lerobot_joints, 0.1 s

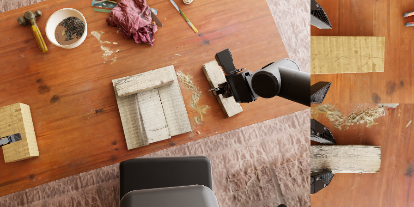R joints 75 -131 -47 -105 -125 34 -29, 432 -223 19, 20 8 -98, 41 -91 1, 60. L joints 82 64 79 -108 108 70 23, 222 577 99, 20 6 -98, 28 -96 0, 108. Camera 207 0 945, 17 4 -98, 1 -100 -4
{"right_j1.pos": 74.7, "right_j2.pos": -131.0, "right_j3.pos": -46.8, "right_j4.pos": -104.8, "right_j5.pos": -124.9, "right_j6.pos": 33.5, "right_j7.pos": -29.1, "right_grip.pos": 56, "left_j1.pos": 82.1, "left_j2.pos": 64.5, "left_j3.pos": 79.3, "left_j4.pos": -107.7, "left_j5.pos": 108.4, "left_j6.pos": 69.8, "left_j7.pos": 22.8, "left_grip.pos": 100}

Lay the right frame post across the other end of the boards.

{"right_j1.pos": 74.7, "right_j2.pos": -131.0, "right_j3.pos": -46.8, "right_j4.pos": -104.8, "right_j5.pos": -124.8, "right_j6.pos": 33.5, "right_j7.pos": -29.0, "right_grip.pos": 18, "left_j1.pos": 82.1, "left_j2.pos": 64.5, "left_j3.pos": 79.3, "left_j4.pos": -107.7, "left_j5.pos": 108.4, "left_j6.pos": 69.8, "left_j7.pos": 22.8, "left_grip.pos": 100}
